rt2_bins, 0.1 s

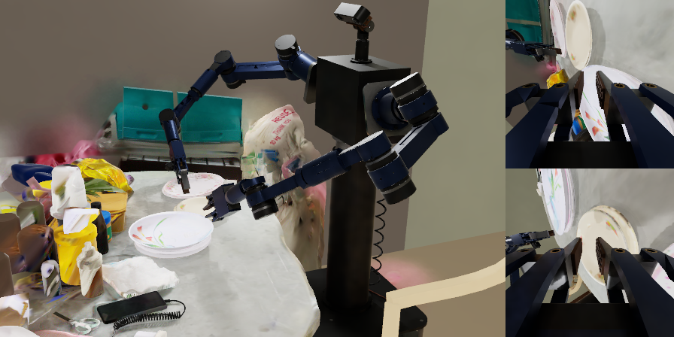R 503 -193 84, 0 81 -58, -4 -58 -81, 19. L 494 65 99, 16 -81 -57, -8 56 -82, 17. Camera 935 1678 851, -32 -88 -34, -94 34 0

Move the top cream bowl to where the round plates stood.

0 126 125 128 127 128 129 184 125 124 128 128 128 128 191
